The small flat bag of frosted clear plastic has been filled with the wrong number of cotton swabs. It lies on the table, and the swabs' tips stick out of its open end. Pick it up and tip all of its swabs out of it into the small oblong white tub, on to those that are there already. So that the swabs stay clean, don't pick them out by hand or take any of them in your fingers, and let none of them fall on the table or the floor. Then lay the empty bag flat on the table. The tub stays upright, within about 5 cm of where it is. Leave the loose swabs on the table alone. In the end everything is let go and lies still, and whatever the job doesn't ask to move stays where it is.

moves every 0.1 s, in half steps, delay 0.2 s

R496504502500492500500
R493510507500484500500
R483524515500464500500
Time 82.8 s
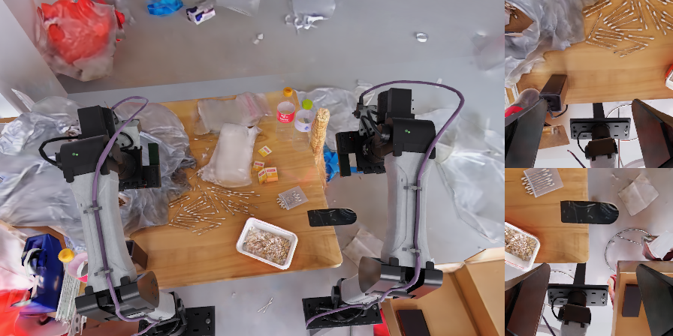C557 R564667352495589546600500510087 L429666344499588547600499506087

R471534522502444501500
R459546533502424504500
R451550542505410503500
R445556547506400506500
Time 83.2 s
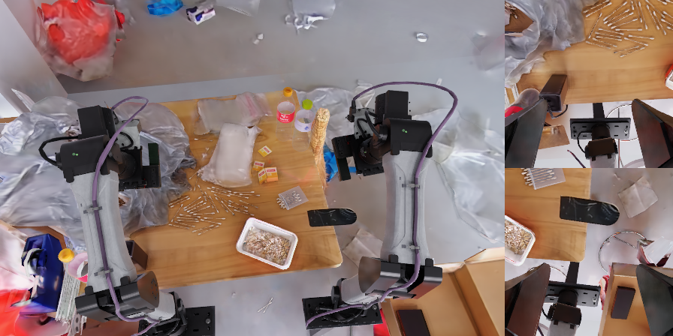C557 R562671353488590542596500528087 L429666345499588547600499506087

R440560547507396507500
R438562545507394507500
R437564544507392507500
R435568543506392509500
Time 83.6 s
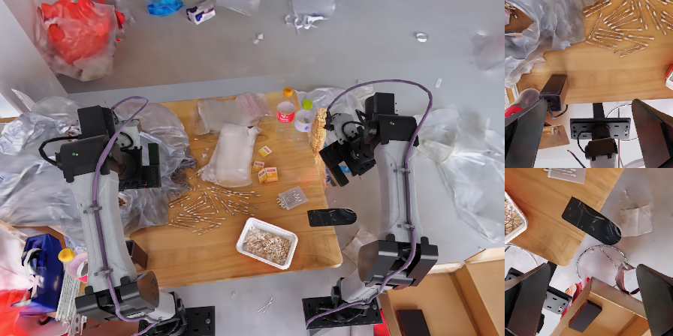C557 R557681359470590531574502568087 L429666345499588547600499506087

R435574540505392511500
R434580538505394511500
R432580537507394512500
R431592535506396513500
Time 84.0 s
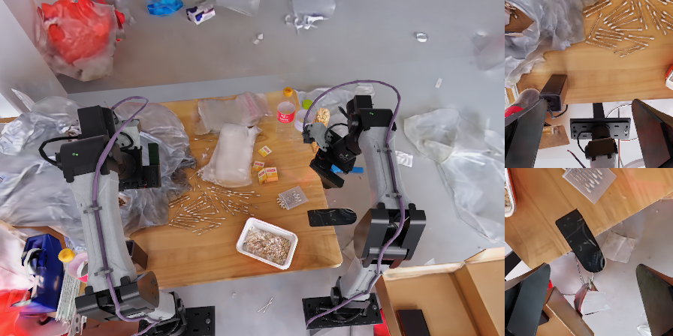C557 R550695367458590511531503595087 L429666345499588547600499506087

R431604535504396512500
R437622530501410513500
R442632526501422513500
R458622520504446512500
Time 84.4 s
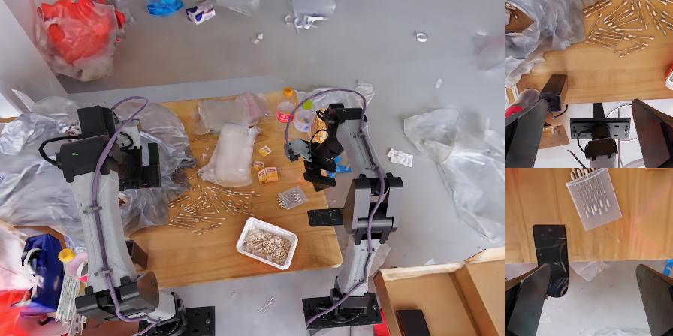C557 R541714373456589488482504598087 L429666345499588547600499506087

R469612511503464509500
R478590500500478507500
R482570498498486506500
R486542496498492506500
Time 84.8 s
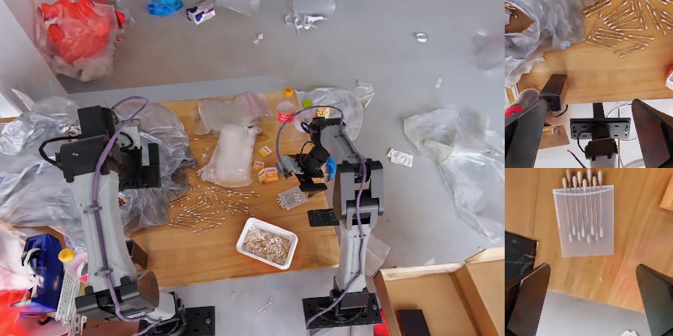C557 R537731377457588481462501592087 L429666345499588547600499506087

R488522489497494505500
R488514485492496504500
R489512481491496503500
R490512479489498505500
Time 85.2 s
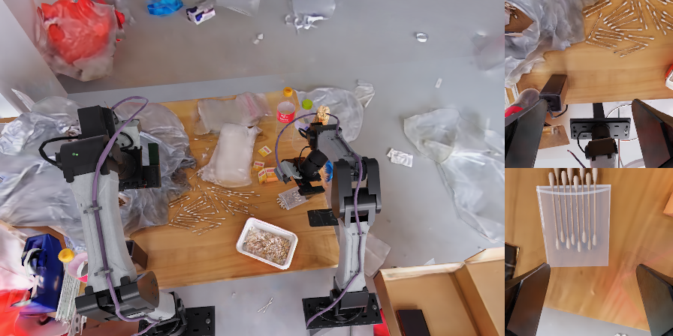C557 R537735379457588483459498591087 L429666345499588547600499506087

R490512479489498505500
R490510479489498505500
R491508482491498503500
R491508482491498503500
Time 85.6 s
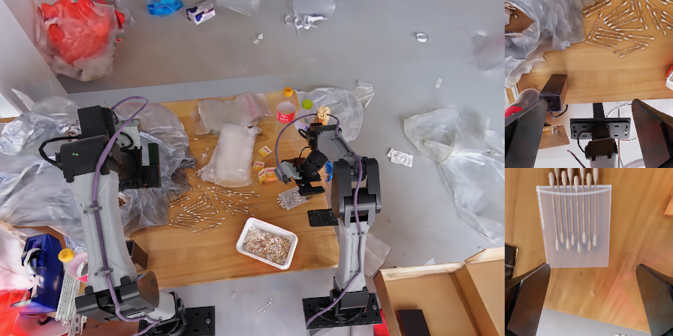C557 R537735378457588482459498591087 L429666345499588547600499506087

R492508483491498503500
R492506483491500503500
R494506484492500502500
R496506485492500502500
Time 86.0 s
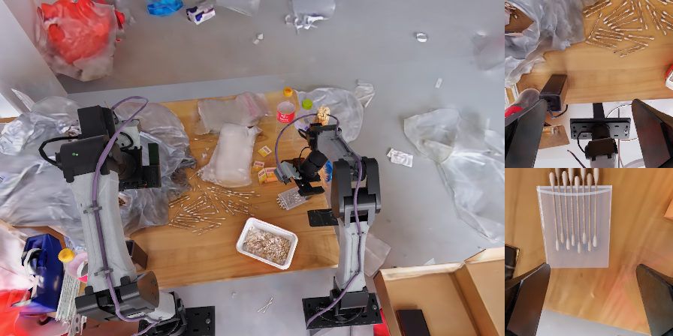C557 R536735378456588482458498591087 L429666345499588547600499506087

R494508487492500502500
R496506488492500502500
R498506489493500500500
R498506492
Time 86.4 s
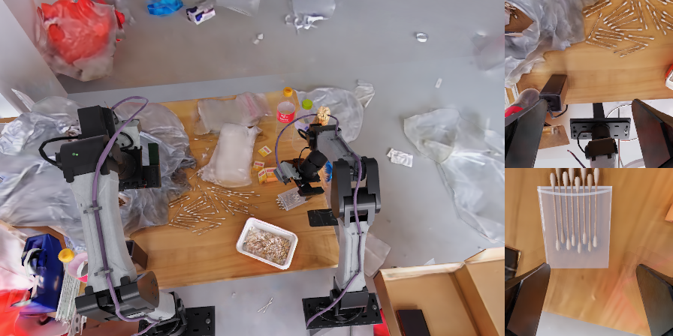C557 R536735377455587480458499591087 L429666345499588547600499506087

R500506493
R502506494
R501506496
R501506496
R501494496
R501482496
R497480486
R494478479
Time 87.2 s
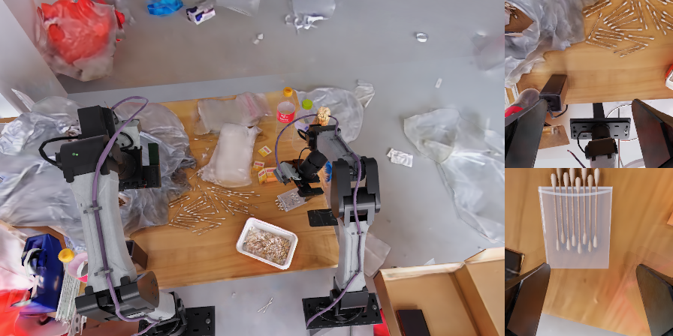C557 R535735376455586478458501591087 L429666345499588547600499506087

R492486476
R493492471
R498490482
R502490501509504497500
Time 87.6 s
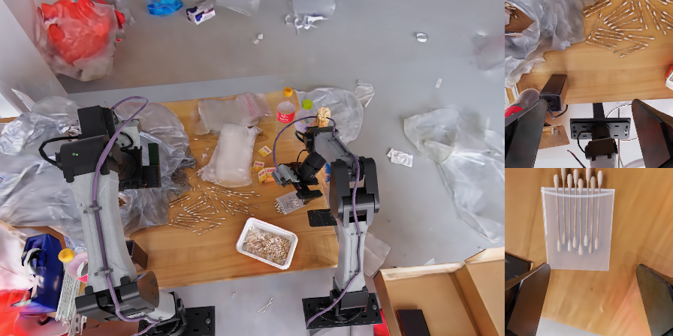C557 R533736371455585474456504590087 L429666345499588547600499506087

R506488513511504498500
R506488516511504498500
R506488516511504498500
R506488516511504498500
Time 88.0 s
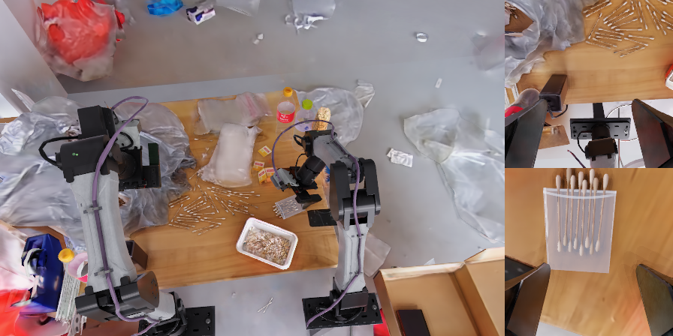C557 R533736369455585473456505590087 L429666345499588547600499506087

R506488516511504498500
R506488516511504498500
R506472516511504498500
R506456516511504498500
R506440516511504498500
R506426516511504498500
R502426504512506496500
R499434490512506496500
R497452476511508498500
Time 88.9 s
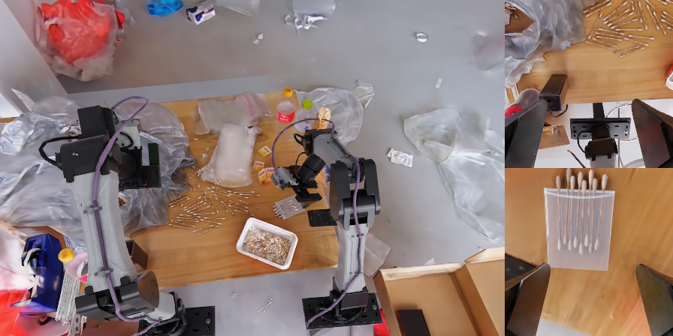C557 R533734370455585473456505590087 L429666345499588547600499506087

R497470469509510497500
R501476488511510498500
R500472514517510499500
R502464533522508500500
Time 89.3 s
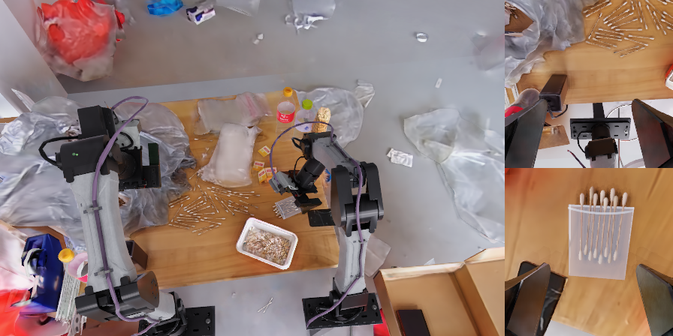C557 R532733361456584469457510590087 L429666345499588547600499506087

R503462531522508500500
R503462528520506499500
R504460527519506501500
R503464524517506499500
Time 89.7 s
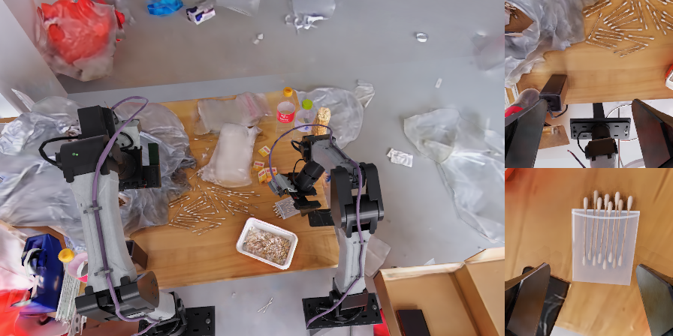C557 R531733362455585471458508590087 L429666345499588547600499506087

R505474518513504499500
R506488513507502500500
R504498508
R504502505
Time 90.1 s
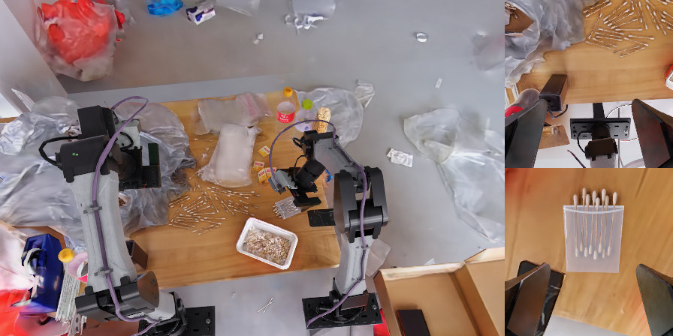C557 R531729365454586478460502591087 L429666345499588547600499506087

R502502504
R502502504
hold
hold
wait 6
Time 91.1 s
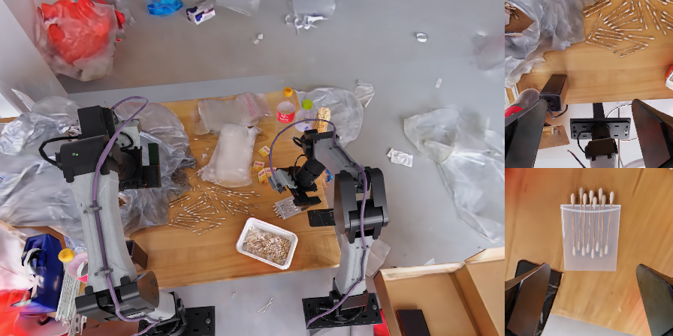C557 R531729365454586479460501591087 L429666345498588547600499506087

hold
R503510499499500497500
R503514499
R504514498
R503520495
R503526492
R502528489
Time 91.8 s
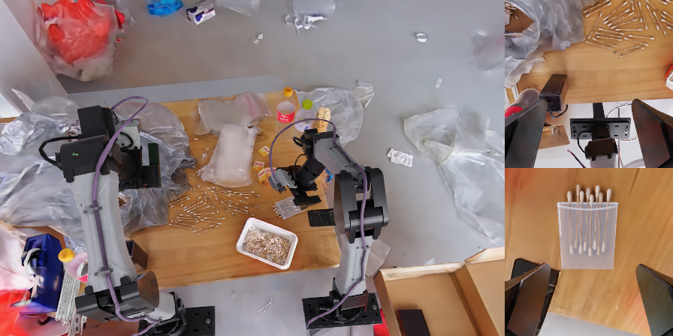C557 R531729366455587480459499591087 L429666345498588547600499506087

R503534488495502497500
R503536485492502497500
R503536485492502497500
R501538484492502497500
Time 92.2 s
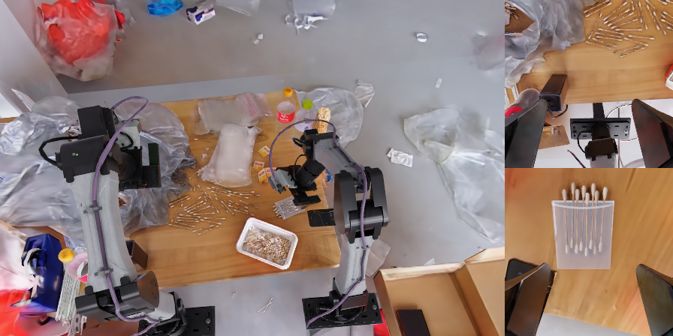C557 R531730367455587482459498591087 L429666345498588547600499506087

R502540482492502497500
R502538482492502497500
R502538482491502499500
R501538484491502499500
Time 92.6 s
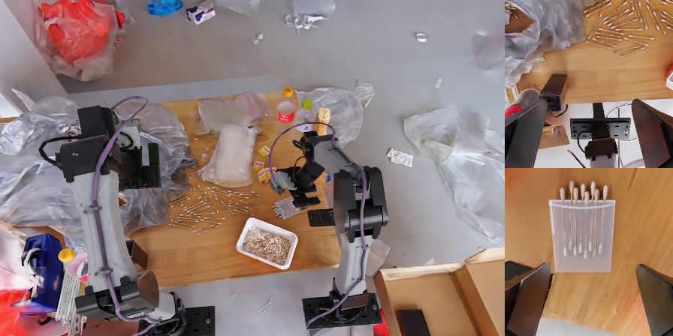C557 R531733367455588482459498591087 L429666345498588547600499506087

R502538482491502499500
R502538482491502499500
R502540482491502499500
R502538482491502499500
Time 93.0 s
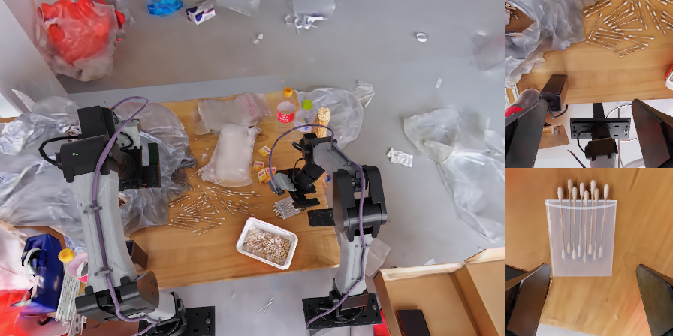C557 R531735367455588482459498591087 L429666345498588547600499506087

R502538482491502499500
R502538479491502499500
R501538481492502497500
R502538479491502499500
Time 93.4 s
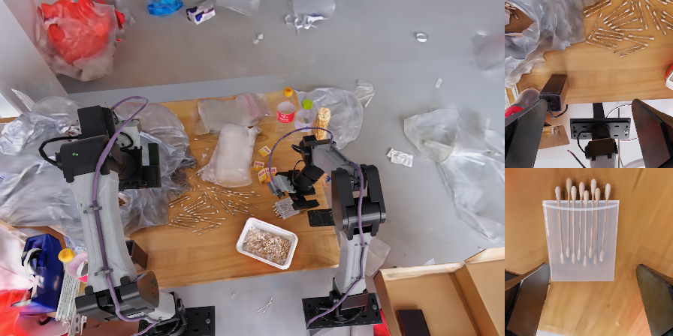C557 R531738367455588482459498591087 L429666345498588547600499506087

R500500500500500500500
hold
R500498500
hold
R500500500500500500469
R499500497498500499469
R499502497498500499480
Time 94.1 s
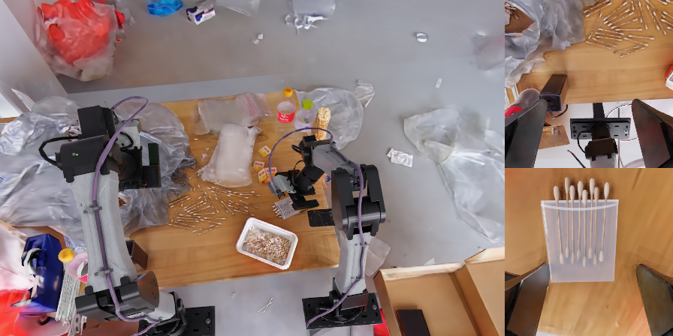C557 R531738368455588483460497591075 L429666345498588547600499506087

R499502497498500499490
R501502496498500499490
R499502497498500499490
R499502497
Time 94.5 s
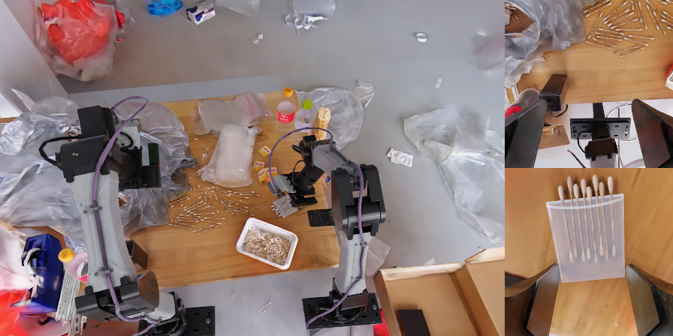C557 R531738368455588483460498591067 L429666345498588547600499506087

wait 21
R501488498499500502490
R502478497496500502490
R501446496496500507490
R499418494494502508490
R498390474493510514490
R497370455492518519490
R492378411494538520490
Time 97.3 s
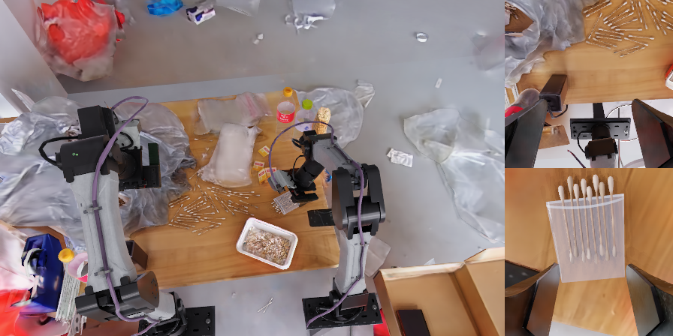C557 R532731369455587481460500592067 L429666345498588547600499506087

R487386386497554519490
R485424360499568516490
R483460366501576513490
R480494383505578511490
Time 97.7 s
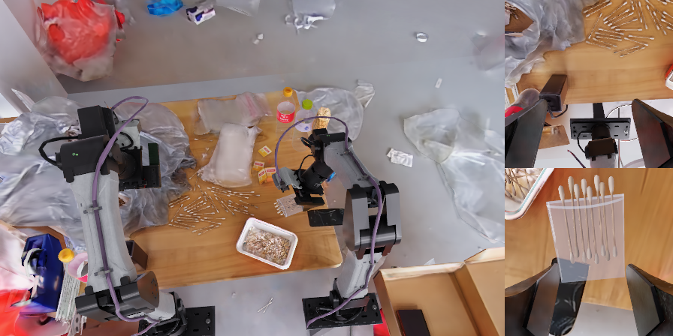C557 R533716351449585487480503598067 L429666345498588547600499506087

R477508398508580510490
R478518421512572508490
R485522440513566506490
R487518472513552506490
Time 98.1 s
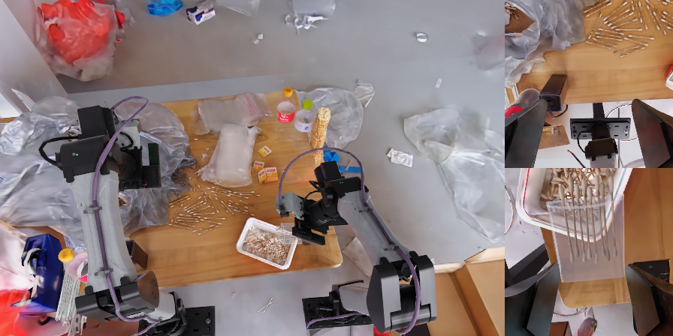C557 R533718326448586503516506599067 L429666345498588547600499506087

R489516491513542506490
R488506514514528507490
R488500521514518507490
R488492528516510508490
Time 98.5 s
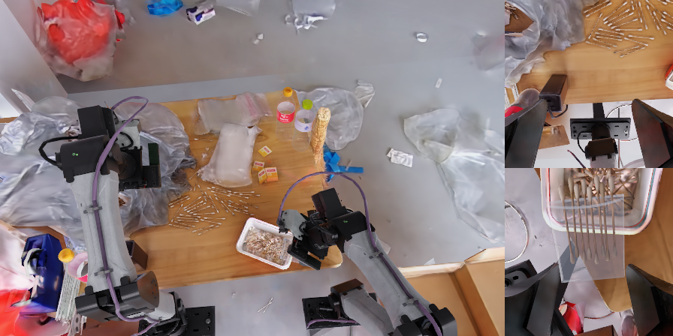C557 R532722318452587512536507593067 L429666345498588547600499506087

R488490528519506508490
R488492526519502508490
R488492526519500508490
R487492523517500507490
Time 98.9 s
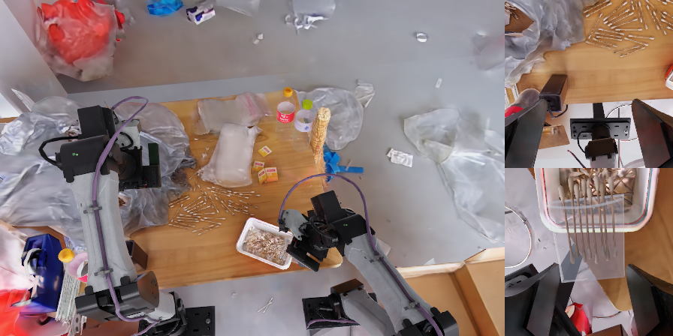C557 R532722318452587515540506591067 L429666345498588547600499506087

R489492519513500506490
R493494514509500504490
R497498508
hold
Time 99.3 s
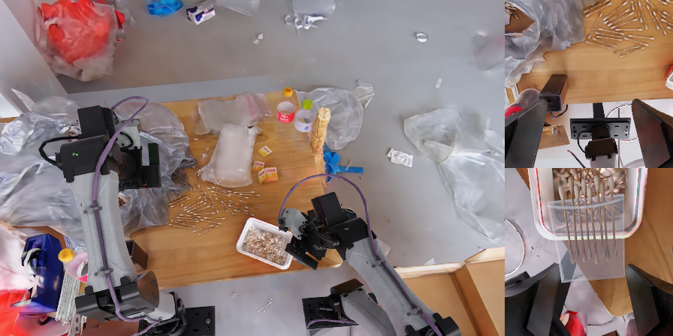C557 R531721321450584520540501592067 L429666345498588547600499506087

hold
hold
hold
R501498498494500491490
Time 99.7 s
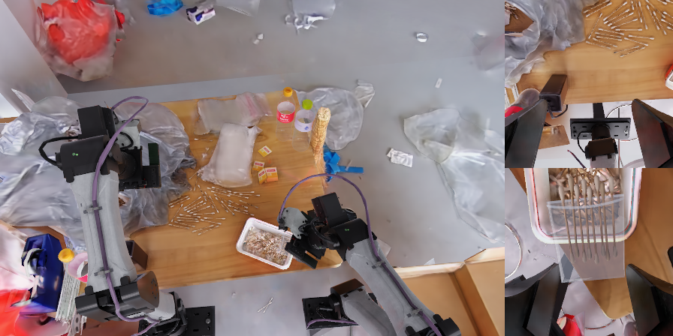C557 R531721321450584522540500592067 L429666345498588547600499506087

R502496497491500482490
R502490497483500464490
R503482499478502450490
R504480501473504439490
R511484498472508431490
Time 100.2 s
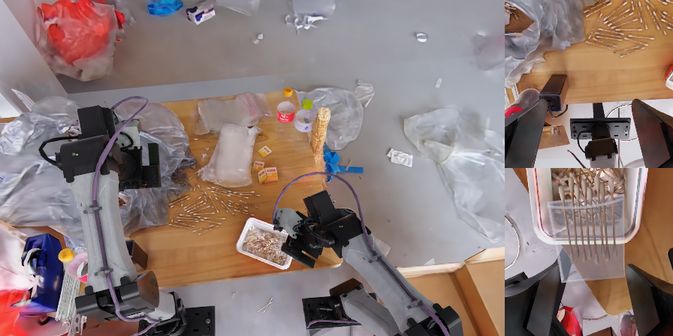C557 R529720322459590516536500593067 L429666345498588547600499506087

R518484495473510432490
R522484493475510433490
R527482489478510440490
R526478486478508442490
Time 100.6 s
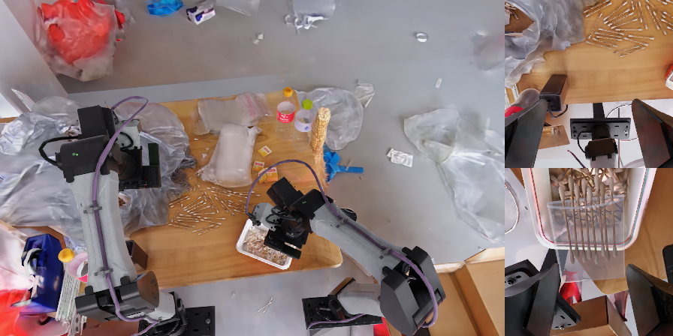C557 R524719324485599504536501593067 L429666345498588547600499506087

R526472486479508448490
R524468485480506451490
R526458483479504452490
R527452482477502451490
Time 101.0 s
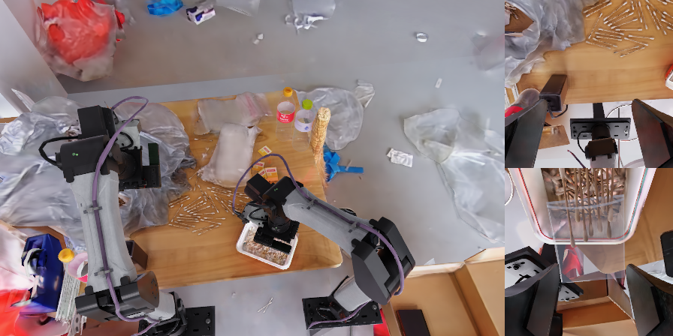C557 R523717325505600498539500592067 L429666345498588547600499506087

R527446482478502454490
R531442479479502455490
R534446477481502461490
R537452477481500463490
